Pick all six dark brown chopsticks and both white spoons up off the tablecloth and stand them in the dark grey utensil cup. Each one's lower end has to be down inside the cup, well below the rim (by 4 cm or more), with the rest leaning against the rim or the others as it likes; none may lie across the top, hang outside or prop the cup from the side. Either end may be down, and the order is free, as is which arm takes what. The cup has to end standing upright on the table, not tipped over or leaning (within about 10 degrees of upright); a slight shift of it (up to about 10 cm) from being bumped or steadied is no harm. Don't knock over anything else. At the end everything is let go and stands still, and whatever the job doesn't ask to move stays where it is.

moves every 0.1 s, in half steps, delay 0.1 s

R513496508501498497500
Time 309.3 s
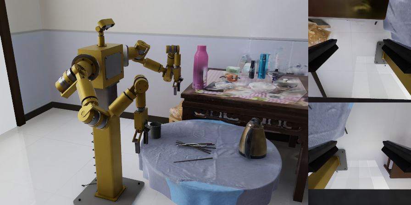C520 R484689574501600499464500407092e438637556 L547688808500600500467500406092e533642851

R524492513501494496500
R546486528500488494494
R565480538501484491494e532470512
R590480555503480486491e537468519
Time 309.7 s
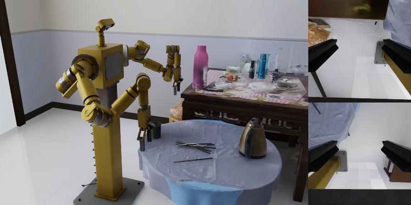C520 R494687580507600500471502404087e442635560 L547688808500600500467500406092e533642851

R606482559500476483495
R617492571501474480492
R618502574501474480494
R616516573500474481491
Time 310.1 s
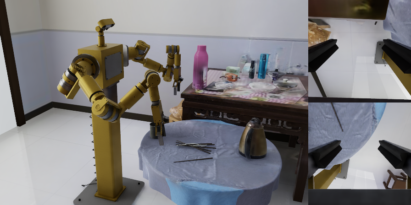C520 R520685593521598503489506401077e451632567 L547688808500600500467500406092e533642851

R616524575500474481494
R612528574498476482491
R613528576498476482494
R604534571496476484492
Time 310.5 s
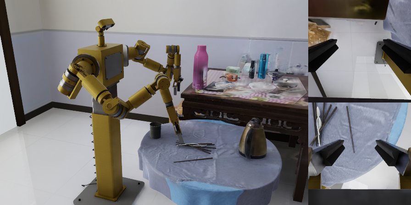C520 R546690608536593507509504400066e457634579 L547688808500600500467500406092e533642851

R596540565496480484500
R557556545498488490500
R522572526499494496500
R503562509
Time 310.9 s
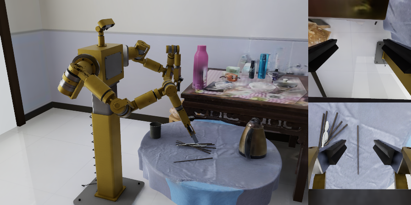C520 R562699616544589509518500402061e460636587 L547688808500600500467500406092e533642851

R493546505
R496524501
R494510500
R496502501
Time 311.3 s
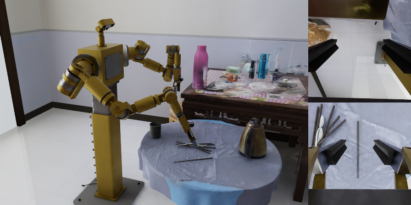C520 R561705617543590509518501402061e459639588 L547688808500600500467500406092e533642851

R497504499
R497504499
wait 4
R498512501501498502463
R494524502501500502463
R491544505500502500476
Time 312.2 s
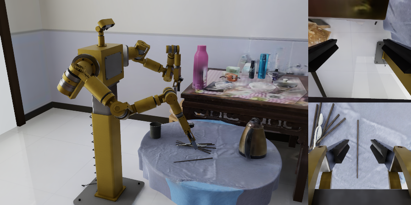C520 R561708617542590509519501402029e458641589 L547688808500600500467500406092e533642851

R489560506500500500495
R485570505
R485574505
R486566503
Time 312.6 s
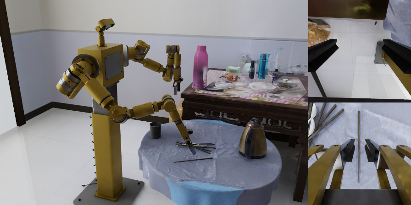C520 R559721618543590509519501402023e455646589 L547688808500600500467500406092e533642851

R491556503
R496538501
R496524501
R498512501
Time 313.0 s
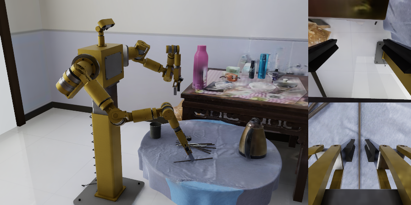C520 R558729618543590509519501402023e453649591 L547688808500600500467500406092e533642851

R498504501
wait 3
R502500499
R500502500
R500502500500500500477
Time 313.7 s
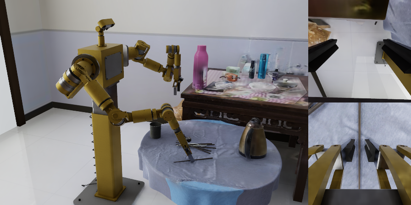C520 R558730618542590509519501402023e453650591 L547688808500600500467500406092e533642851

R500502500500500500477
R500502500500500500489
hold
hold
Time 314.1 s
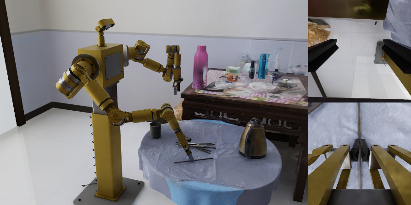C520 R558730617543590508519500402005e453650591 L547688808500600500467500406092e533642851

hold
R500486500
R500472500
R499444503502502499496
R498422505503502501496
